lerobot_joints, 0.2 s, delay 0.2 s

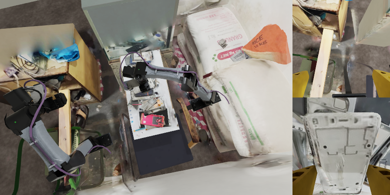R joints 56 134 122 -81 -3 -35, 246 -30 79, -7 -1 -100, 100 1 -7, 70. L joints 12 77 96 -83 6 11, 273 438 302, 45 -1 -89, -2 -100 0, 93. Camera -12 50 1029, 18 -7 -98, -36 -93 0
{"right_j1.pos": 55.6, "right_j2.pos": 134.1, "right_j3.pos": 122.0, "right_j4.pos": -80.6, "right_j5.pos": -2.8, "right_j6.pos": -35.1, "right_grip.pos": 76, "left_j1.pos": 11.8, "left_j2.pos": 76.8, "left_j3.pos": 96.5, "left_j4.pos": -83.3, "left_j5.pos": 5.9, "left_j6.pos": 11.4, "left_grip.pos": 100}

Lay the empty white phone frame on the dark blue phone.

{"right_j1.pos": 58.7, "right_j2.pos": 132.0, "right_j3.pos": 120.6, "right_j4.pos": -81.0, "right_j5.pos": 0.0, "right_j6.pos": -22.3, "right_grip.pos": 71, "left_j1.pos": 11.8, "left_j2.pos": 76.8, "left_j3.pos": 96.5, "left_j4.pos": -83.3, "left_j5.pos": 5.9, "left_j6.pos": 11.4, "left_grip.pos": 100}
